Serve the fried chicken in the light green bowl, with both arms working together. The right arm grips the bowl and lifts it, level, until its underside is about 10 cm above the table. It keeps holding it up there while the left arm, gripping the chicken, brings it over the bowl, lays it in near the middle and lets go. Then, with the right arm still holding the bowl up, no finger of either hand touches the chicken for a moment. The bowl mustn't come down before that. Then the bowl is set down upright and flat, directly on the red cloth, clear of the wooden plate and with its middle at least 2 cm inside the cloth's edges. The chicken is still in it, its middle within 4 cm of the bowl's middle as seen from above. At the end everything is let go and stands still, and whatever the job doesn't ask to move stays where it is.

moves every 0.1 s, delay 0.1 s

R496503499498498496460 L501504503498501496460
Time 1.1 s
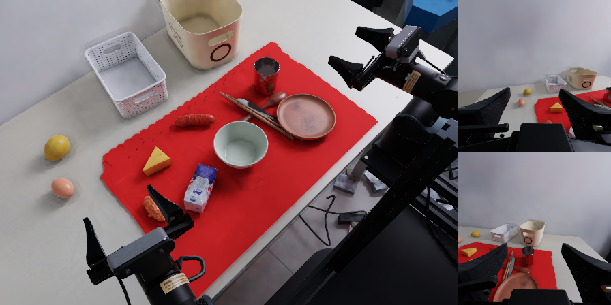C559 R560636400426501567567494574100 L458636310441502581581509558100

R492505499496497491460 L501509506495502492460
R484510498492493483460 L502517511490503484475
R478511498490490477467 L502522515487504478494
R470516496488486471479 L503528519483503473500
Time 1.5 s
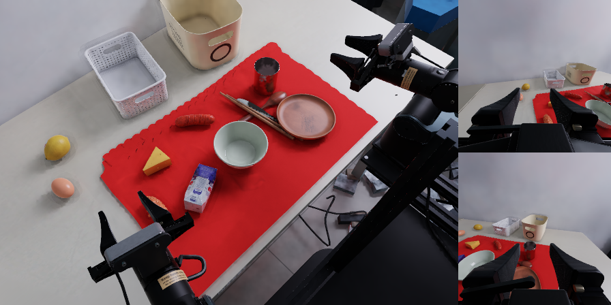C559 R555640399423523559559491580038 L458642312445522581583503556061

R465519495487483467492 L504533521480502469500
R461523494487479466500 L504535521478500468500
R459524494486476467500 L504535521476498467500
R455526492483473471500 L505536521475496468500
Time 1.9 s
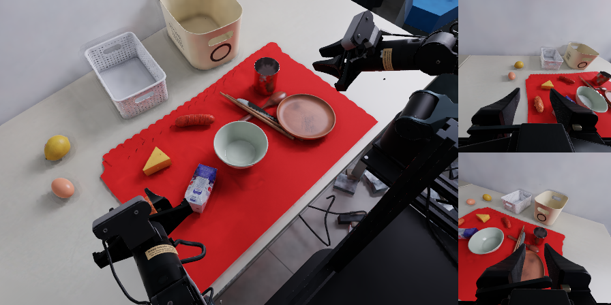C559 R544648398427556539538486591034 L459652317457554572582491556061

R453526493481471474500 L505537522474495469500
R452528492480469480500 L505539522473493472500
R451528491479467486500 L504540522472493473500
R451529490477465494500 L504537520475491476500
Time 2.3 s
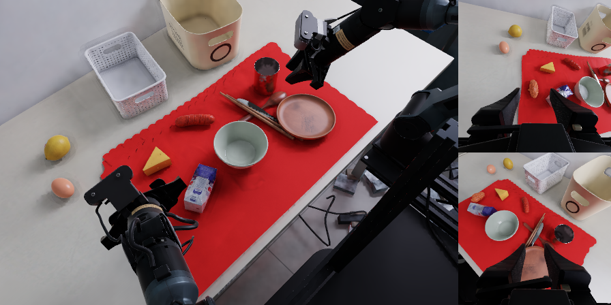C559 R527659395440580495500505600034 L460666325479587544572483567061

R450526489476465501500 L504534518477492480500
R455522490477469507500 L505528514482493484500
R460519489479473511500 L505522512486494487500
R469512492484480512500 L504515508491495491500
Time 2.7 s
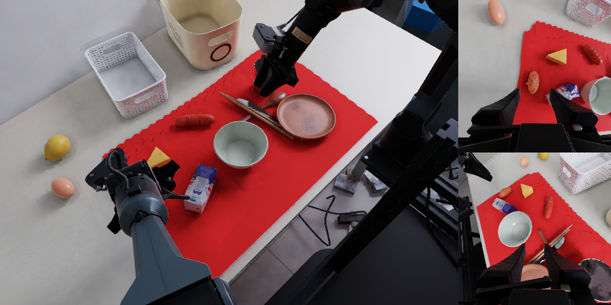C559 R514668392445573461470527592034 L461674329490596525565487575061

R476508493487485511500 L504510506494497493500
R484502495491491509500 L504505504497498496500
R490500496494494507500 L504502503499499497500
R495497498497496504500 L503501502
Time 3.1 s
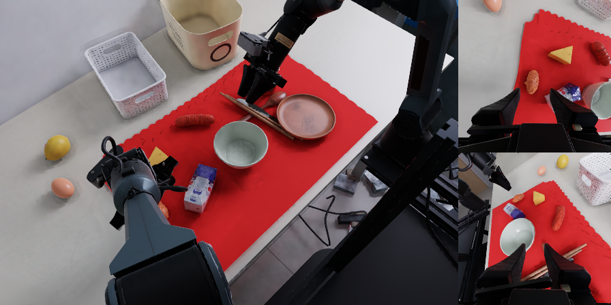C559 R508671391444563447457533584034 L461676330494598521563487577061

R497496499498498503500 L503501501
R498496499498499502500 L502501501
R499496499 L502501501
R499496499 L502501501
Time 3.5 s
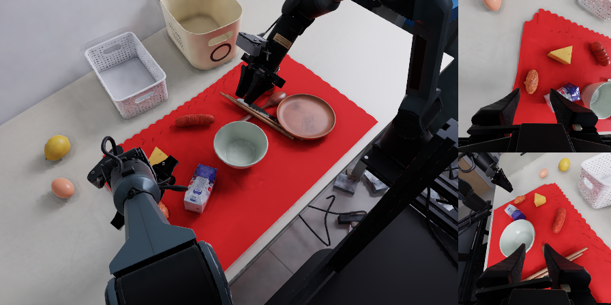C559 R508671391444563446456533584034 L462676330495598521562487577061

R500496499
R500497499
hold
hold
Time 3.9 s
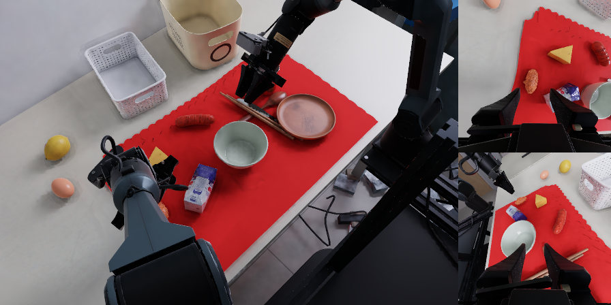C559 R508670390443561444455534583034 L462676330495598521562486577061

hold
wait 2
R495503494 L498507499
R491506488500499500500 L497515498
R485514482500498499500 L496527500
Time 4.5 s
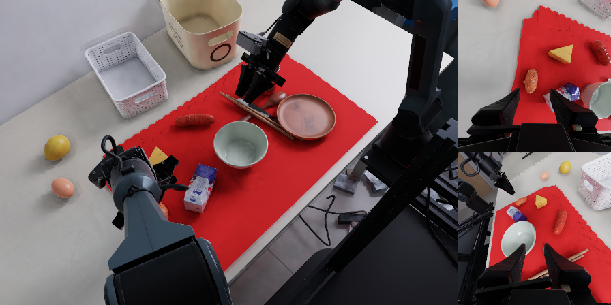C559 R507670389443560444455534582034 L462678330496598520562487577061

R481521478501497499500 L495536502500501501500
R479527478 L495535504
R479529480 L495531505
R482527484 L495524506
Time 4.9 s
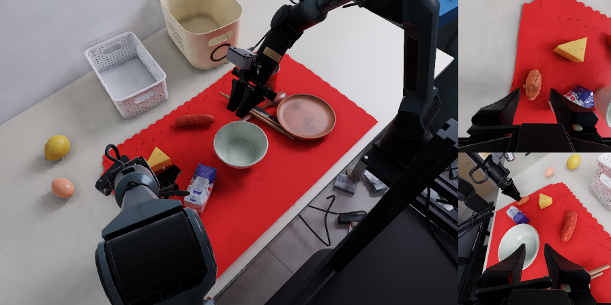C559 R500678381446560441452535581034 L462690331497598519563487577061

R485525486 L496519505
R489520489 L497513503
R492517491 L498509502
R495513494 L498506501501500501489
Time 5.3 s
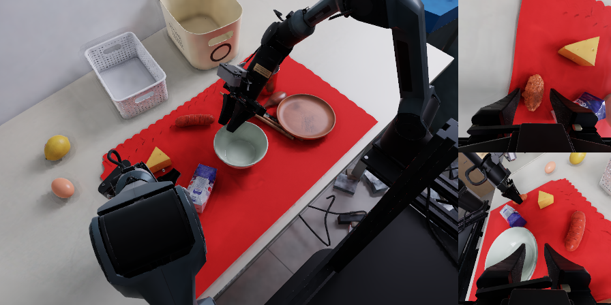C559 R497683378445560442452535581034 L461694332497598519562487577061

R497510496 L498505500501500501489
R498507498 L499503499501501501494
R499506498 L499502499
R500505498502500499466 L498502499501500502472
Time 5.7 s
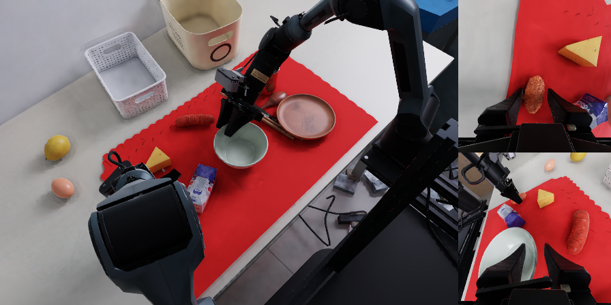C559 R496685377445560442453535581034 L461695332497598520563487577050

R500504499502500499466 L498502499501500502472
R500504499502500499480 L498501499501500501484
R500503499501500499493 L499501498500500501487
R500503499501500499493 L500501498500500500487
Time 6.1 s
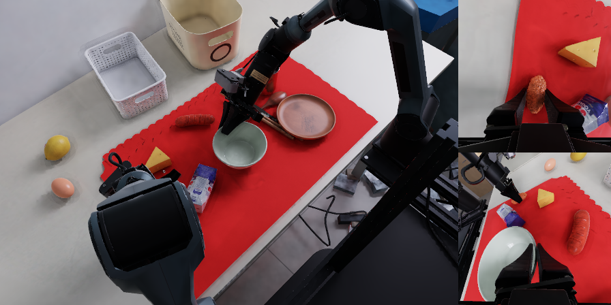C559 R496685377445560442453535581007 L461695333496598521563486577036

R500503499501500499493 L500501498500500500487
R500503500 L500501498
R501503500
R501503500
